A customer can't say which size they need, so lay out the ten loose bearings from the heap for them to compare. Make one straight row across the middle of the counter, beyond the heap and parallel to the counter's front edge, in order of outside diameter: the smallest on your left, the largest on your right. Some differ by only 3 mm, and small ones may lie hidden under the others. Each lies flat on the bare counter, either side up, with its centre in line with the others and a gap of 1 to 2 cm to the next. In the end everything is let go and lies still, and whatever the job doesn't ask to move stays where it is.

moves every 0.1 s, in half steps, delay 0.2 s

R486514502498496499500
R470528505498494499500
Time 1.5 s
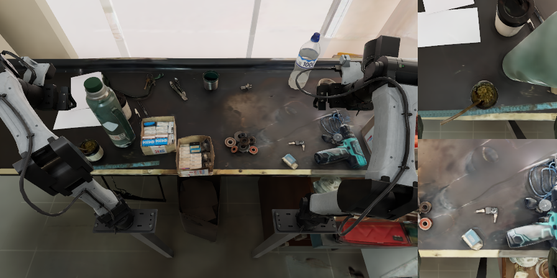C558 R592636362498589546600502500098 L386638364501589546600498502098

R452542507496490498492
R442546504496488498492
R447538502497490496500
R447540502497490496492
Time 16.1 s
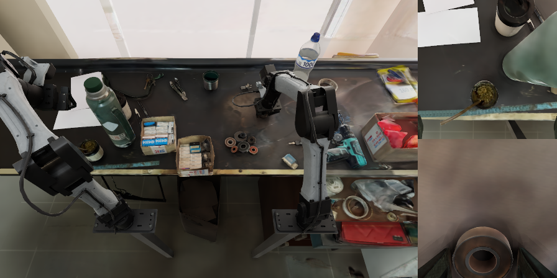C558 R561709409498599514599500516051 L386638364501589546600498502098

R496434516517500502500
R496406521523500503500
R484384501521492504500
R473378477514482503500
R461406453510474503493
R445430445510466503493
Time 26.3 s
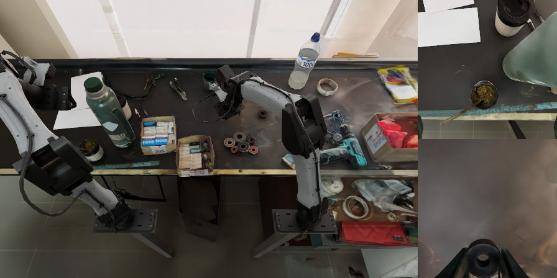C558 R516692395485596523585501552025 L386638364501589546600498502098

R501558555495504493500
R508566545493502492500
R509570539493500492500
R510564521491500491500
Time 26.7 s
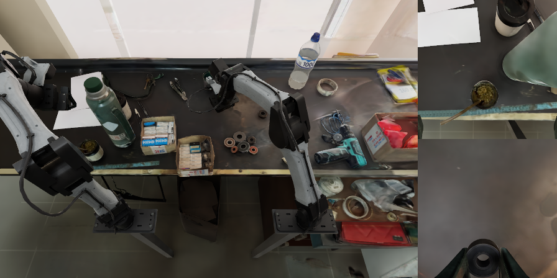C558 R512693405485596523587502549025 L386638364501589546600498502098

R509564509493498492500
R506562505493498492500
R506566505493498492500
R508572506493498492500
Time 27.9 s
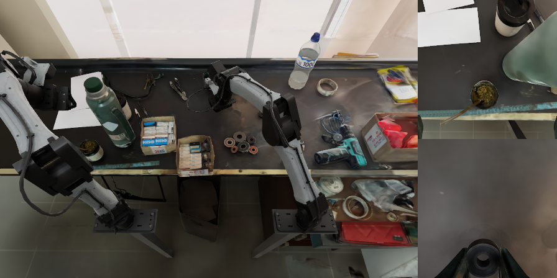C558 R510701410485596524588502548025 L386638364501589546600498502098

R513554496493498492500
R514554494491498491500
R515552492491498491500
R513538493492498494500
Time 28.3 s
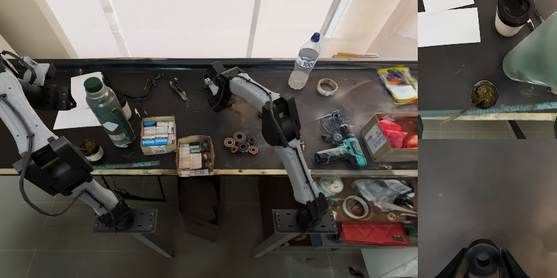C558 R510703411485596524587501549025 L386638364501589546600498502098

R509518496
hold
hold
hold
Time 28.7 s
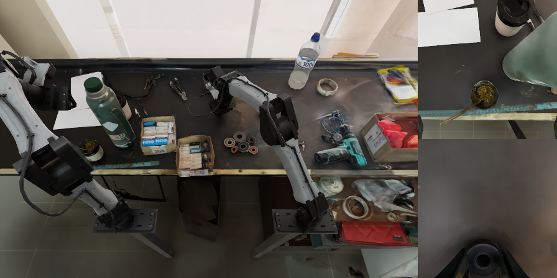C558 R512708410488597520587500549025 L386638364501589546600498502098

hold
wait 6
R498498499500502500514
R498498499500502500512
R498498499502500501507
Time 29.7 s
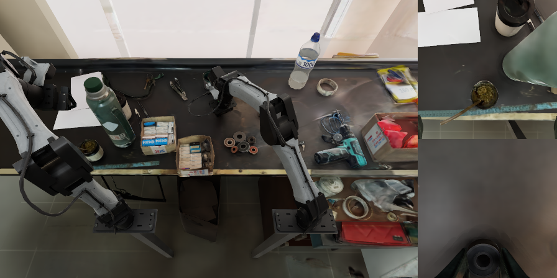C558 R512709410488597520587500550027 L386638364501589546600498502098

hold
R497496501
R495490504
R495474506505500503500
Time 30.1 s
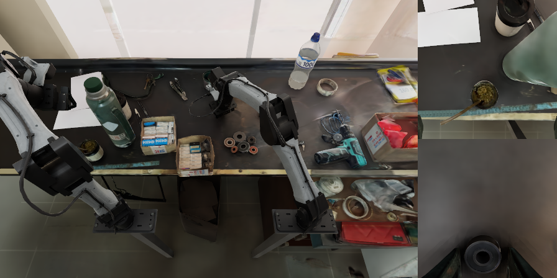C558 R513710409489598519587500550037 L386638364501589546600498502098

R494458508509500505500
R492430512514500507500
R490404515519500512500
R504384500517488511500
R520380483513478509500
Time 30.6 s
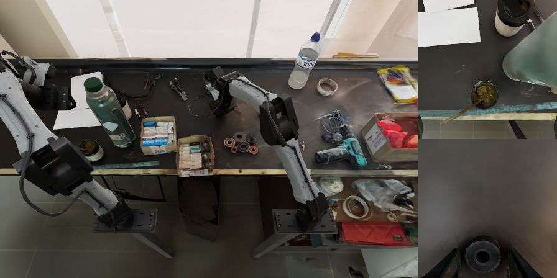C558 R512708410488597520587500550037 L386638364501589546600498502098

R539406464508464506500
R553434451504454505500
R553462446504446505500
R544472449504442505500
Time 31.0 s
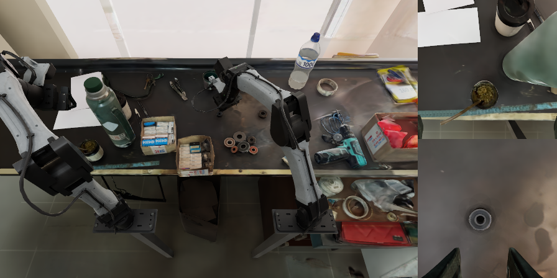C558 R517694406484596523582500557037 L386638364501589546600498502098

R538474448503440506500
R535472450505438507500
R536472451507438508505
R535472453506438510505
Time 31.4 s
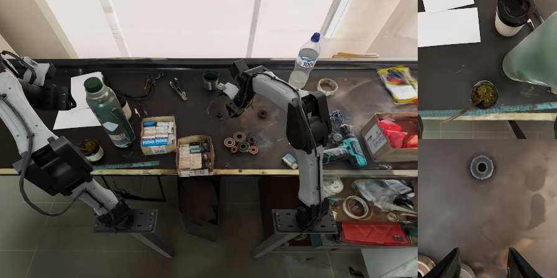C558 R527693397479596516565501576037 L386638364501589546600498502098

R536474451506438510500
R537476449506438510500
R538478443506438510500
R535478446506442510500
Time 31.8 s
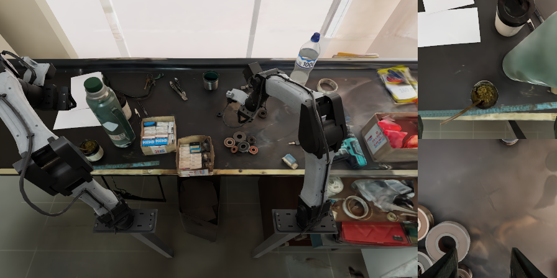C558 R535692390474596510543502590041 L386638364501589546600498502098

R525478456506452510500
R520478465505460507500
R516480470505468507500
R515482472505474507500
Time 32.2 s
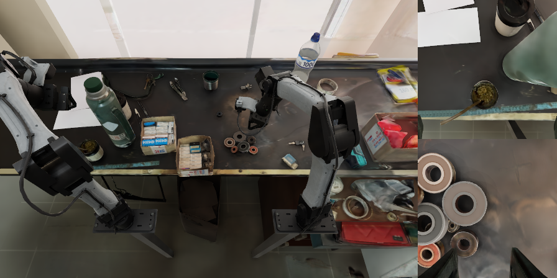C558 R543691382471596503520503598041 L386638364501589546600498502098

R513482475503478508500
R509482478503482508500
R503484486503486508500
R501484485503490508500
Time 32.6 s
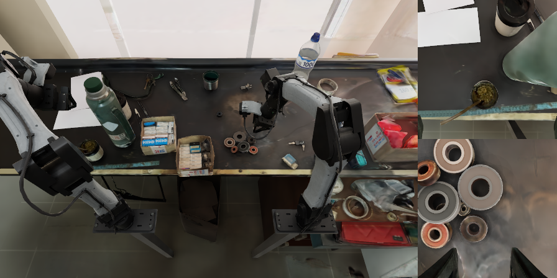C558 R546691379470595501508502600041 L386638364501589546600498502098

R503484486501492507500
R506484483501492507500
R506484483502492505500
R501484485502494505500
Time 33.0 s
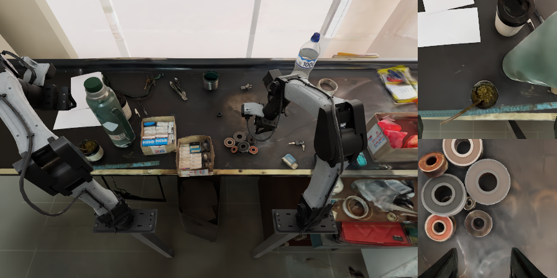C558 R548691377469595499504502600041 L386638364501589546600498502098

R497484492502496505500
R497484494501498507500
R497486494501498507500
R497486494501498507500
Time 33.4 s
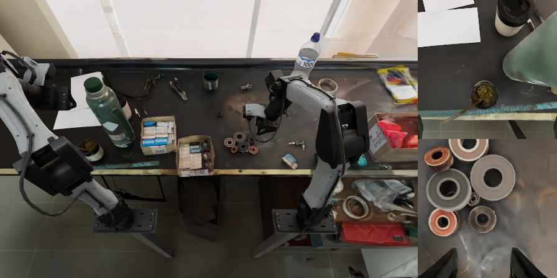C558 R549690376469595499502502600041 L386638364501589546600498502098

R495484493501498507500
R494486495
R495492497
hold
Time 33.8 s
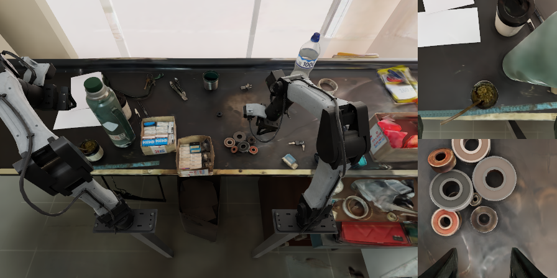C558 R549689376468595499502501600041 L386638364501589546600498502098

hold
hold
hold
R496520495
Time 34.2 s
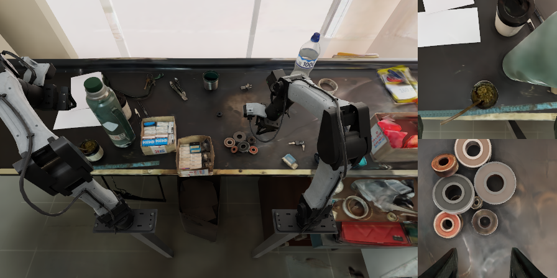C558 R548689375466594499501501600041 L386638364501589546600498502098

R489540490
R484554492
R484552496
R483548498
R488546498
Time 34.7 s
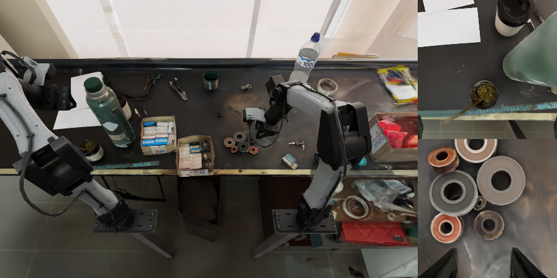C558 R548694374466594500501501600041 L386638364501589546600498502098

R490546497495502497500
R490544497493502496500
R491544495493502496500
R492538498493502496500
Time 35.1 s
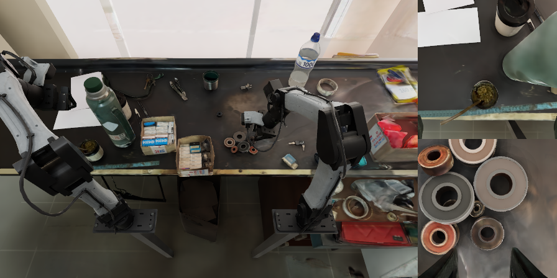C558 R547698374465594502501499600041 L386638364501589546600498502098

R493536501493502496500
R495536504495502497500
R494536508
R495534504495502497500
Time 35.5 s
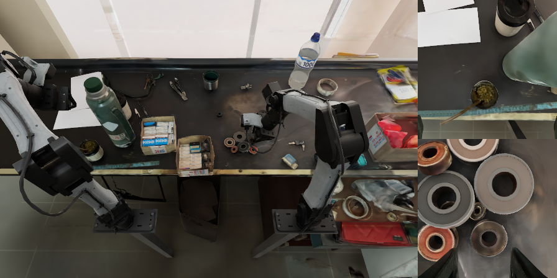C558 R547701374466594501501499600041 L386638364501589546600498502098

R496530503493502496500
R497526501495502497500
R496524503
R496522503
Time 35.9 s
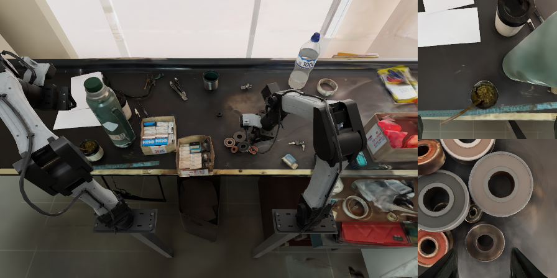C558 R547703375466594501501500600041 L386638364501589546600498502098

R497522501
R497522501
R497518501
R497510501
R497504501
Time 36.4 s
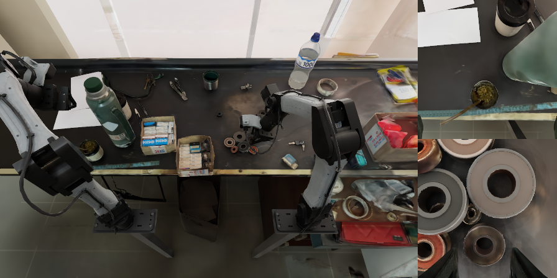C558 R546705375466594499501501600041 L386638364501589546600498502098

hold
hold
hold
hold
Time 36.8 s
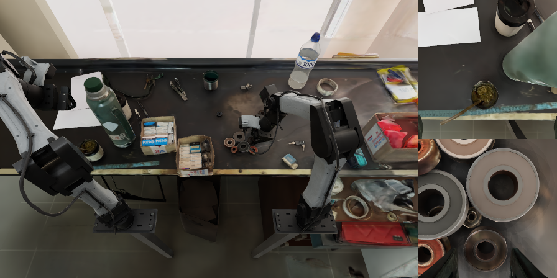C558 R546706375466594499502502600041 L386638364501589546600498502098

R499506502
R496510503
R498510499
R497512496
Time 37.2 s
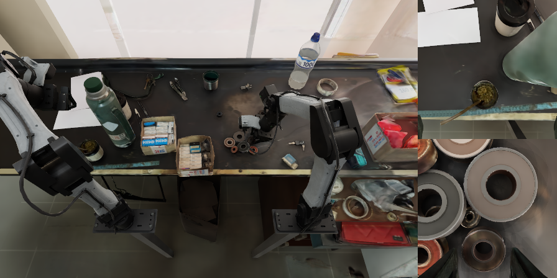C558 R546706375466594500502501600041 L386638364501589546600498502098

R500514496
R501516494
R502516492
R502512492
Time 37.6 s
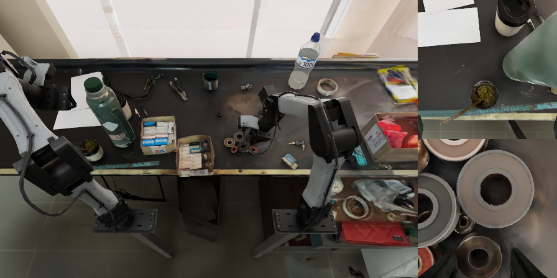C558 R545708376466594500502500600041 L386638364501589546600498502098

R502508492
R502506492
R501504494
R501504494
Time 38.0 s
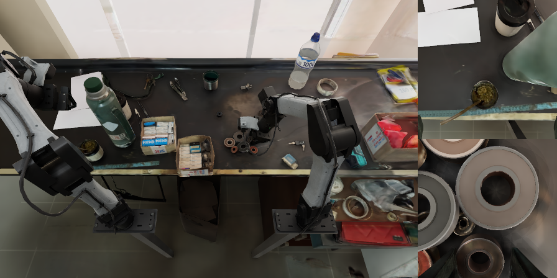C558 R545709376466594500502501600041 L386638364501589546600498502098

R500504496
R500502496
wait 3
R500500500500500500486
R500500500500500500486
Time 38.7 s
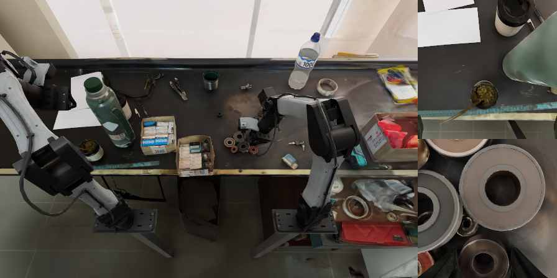C558 R545709375467594499502501600041 L386638364501589546600498502098

R500500500500500500492
R500500500500500500493
R500500500500500500493
hold
R499492502
R501484503504500500490
R498468508508500502490
R497452510512498504504
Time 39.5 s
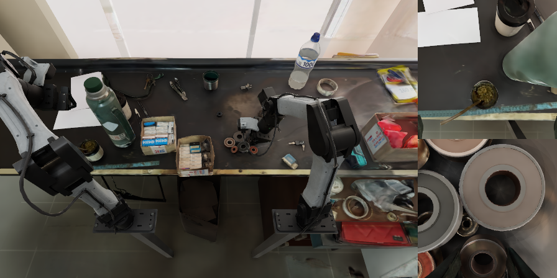C558 R545709375467594499502501600034 L386638364501589546600498502098

R497436514516500504500
R494422520520500506500
R493424521520500506490
R493432521518498505490
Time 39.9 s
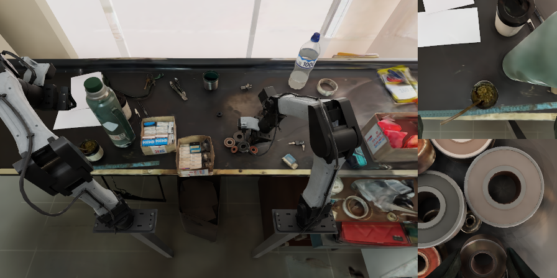C558 R545707375467594500502500600034 L386638364501589546600498502098

R493444523516498504504
R493452523516500504500
R493456521513500505500
R494456520513500505490
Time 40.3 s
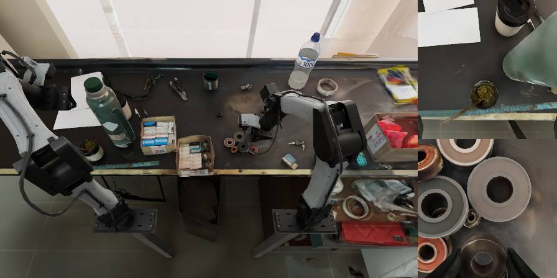C558 R545703375466594503502498600034 L386638364501589546600498502098

R494458520513500505490
R496458521513500505504
R495464518512500504500
R496478512508500502500
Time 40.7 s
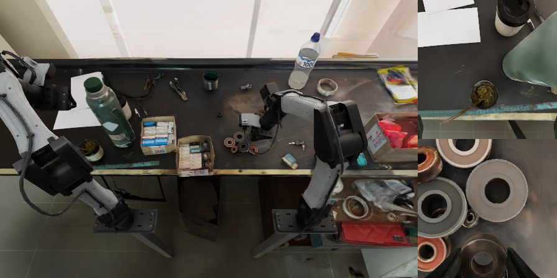C558 R545701376466594504501496600034 L386638364501589546600498502098

R500492504502500501490
hold
R500500500500500500504
hold
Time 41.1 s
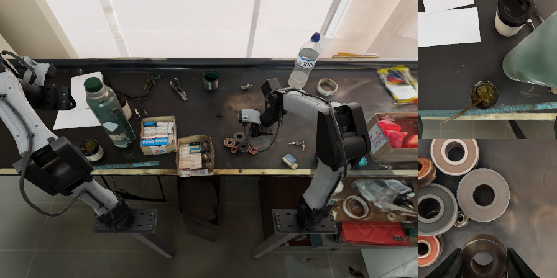C558 R545697378464593509502491600034 L386638364501589546600498502098

hold
R492502512497514501490
R480502526496530500490
R473502535493542501504
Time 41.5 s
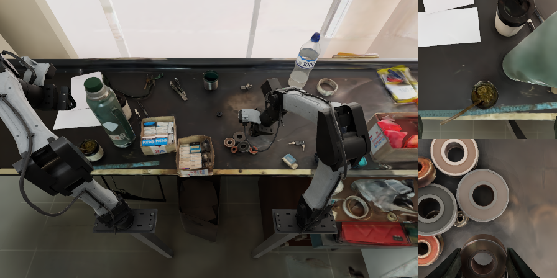C558 R544697378464593509502492600034 L386638364501589546600498502098

R471508539491552500500
R479520536487556500500
R483524534485560499490
R483524536486560497490
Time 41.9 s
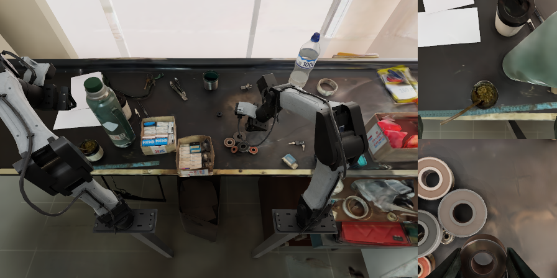C558 R540694383465593515520492598034 L386638364501589546600498502098

R484522539488560498504
R487524543488560498500
R490524545488560498500
R494526560488556498490
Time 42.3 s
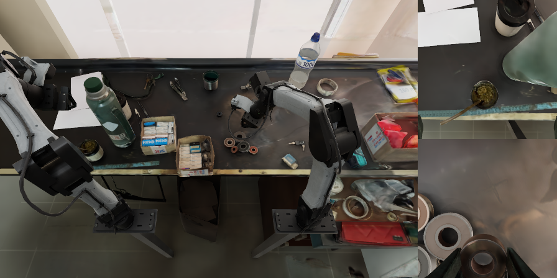C558 R537694388470593519546497589034 L386638364501589546600498502098

R496528572490550497490
R504538576490534497504
R512548569493520496500
R515552557494512495500
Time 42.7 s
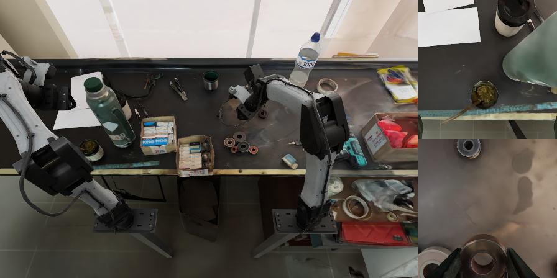C558 R534694398474594524566500575034 L386638364501589546600498502098

R519544537494508495500
R513548523494506495490
R510550516496504495490
R508556515496502495504
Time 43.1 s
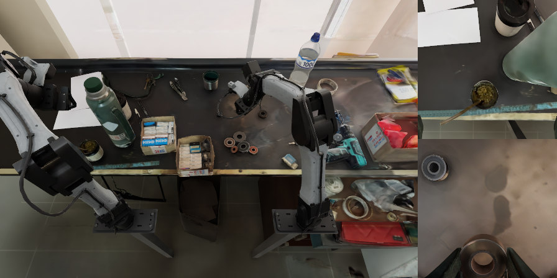C558 R534698406475594524570500571034 L386638364501589546600498502098

R508554515496502495500
R509550514
R508546515
R508544515499502497490
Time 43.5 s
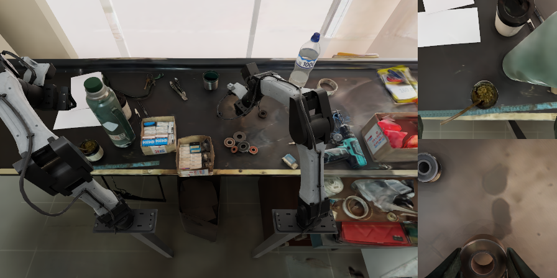C558 R534702407476594522570501571034 L386638364501589546600498502098

R509544514
R511544510497502496504
R511544506496502495500
R512542504496502495500
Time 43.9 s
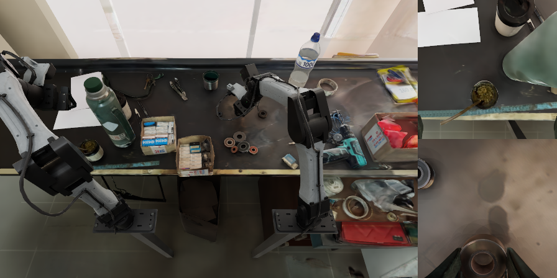C558 R534704409475594524570500571034 L386638364501589546600498502098

R512538504496502495500
R512536502496502495500
R512536502496502495500
R512536502496502495500
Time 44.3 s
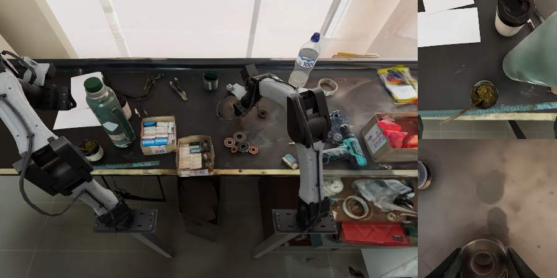C558 R534705409475594524570500571034 L386638364501589546600498502098

R511532501496502495490
R507520499
R504508500498500499504
hold
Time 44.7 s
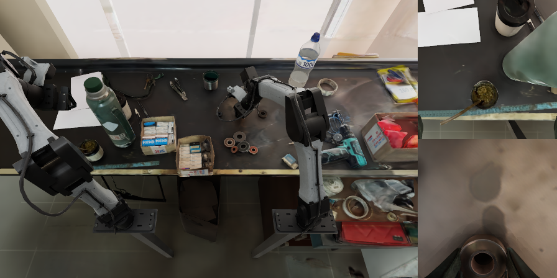C558 R535709409477595522571501570034 L386638364501589546600498502098

hold
hold
R498500499500500500490
R498500499500500500504
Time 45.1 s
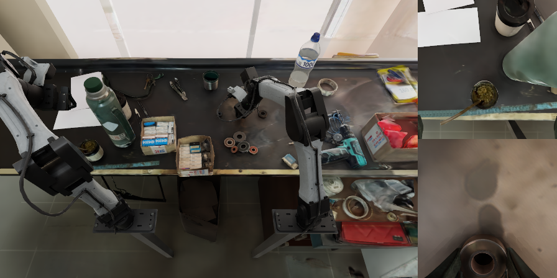C558 R535709410478595522571501570034 L386638364501589546600498502098

R498500499500500500516
R498500499500500500515
R498500499500500500509
hold
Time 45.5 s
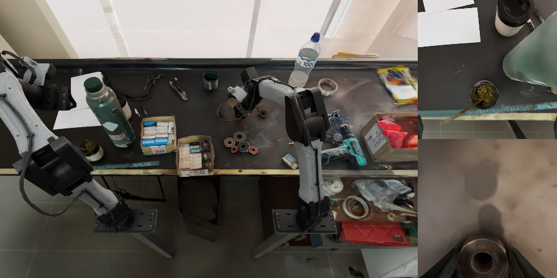C558 R535709410478595522571501570044 L386638364501589546600498502098

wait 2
R497484501504500502500
R497468505507500504500
R495440509513500505500
R494412512519500507500
R493392501517512506500
R495382488511524506500
R498400470503540504505
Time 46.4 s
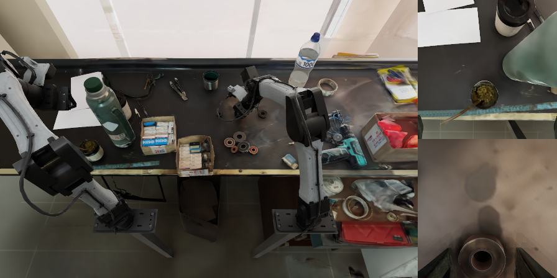C558 R535706410477594524572500570048 L386638364501589546600498502098

R492420462499548502505
R491436457497554501506
R498450452496558500500
R503460450495562502505
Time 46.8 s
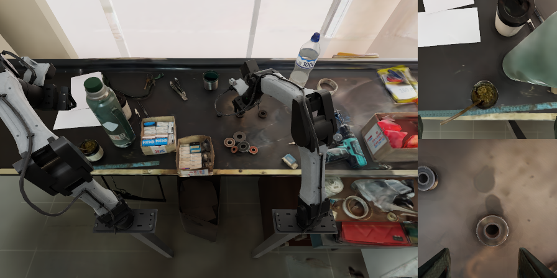C558 R534695406481594527582500557054 L386638364501589546600498502098

R506466449493562501500
R506466449493562501500
R503468450496562500500
R503468450496562500506
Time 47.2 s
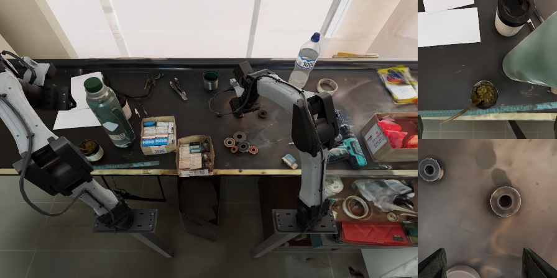C558 R533693398490596525594501534059 L386638364501589546600498502098

R503468450496562500506
R504468448496562500505
R503466450497562501500
R504466466502546501500
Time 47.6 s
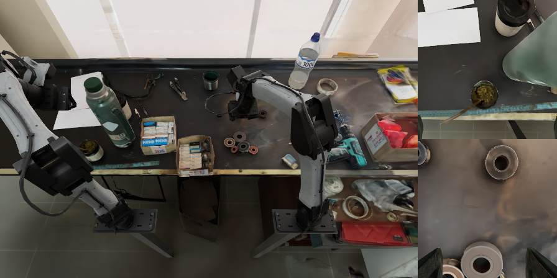C558 R532693390499598519600500506065 L386638364501589546600498502098

R504466471504540502500
R505468469504536500500
R504468466503532499500
R503468468503528499500
